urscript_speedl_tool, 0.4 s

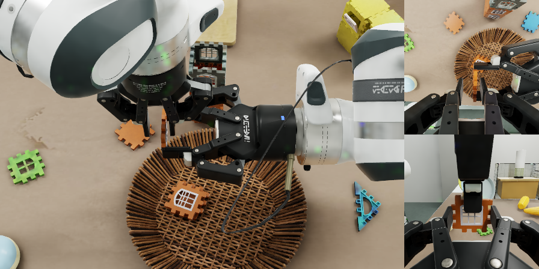R -44 680 399, -100 0 -1, -1 0 100, 54. L -56 660 400, 0 100 1, 100 0 2, 30. Camera 867, 0 86 51, 100 0 0

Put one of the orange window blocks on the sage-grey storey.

speedl(in_tool([0.000, 0.000, 0.000, 0.00, 0.00, 0.00]), a=5) # right
rq_move(214) # right
speedl(in_tool([0.000, 0.001, 0.001, 0.00, -0.01, 0.01]), a=5) # left
rq_move(255) # left
